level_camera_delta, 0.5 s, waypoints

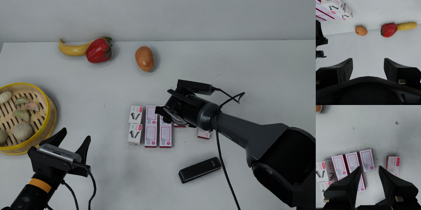R 43 783 326, 4 97 25, 98 1 -20, 46. L -222 642 220, 29 34 90, -95 -3 32, 57. Camera 830, -3 90 43, 100 3 0

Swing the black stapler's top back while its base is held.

R511474419472559514505 L638554491485561514499
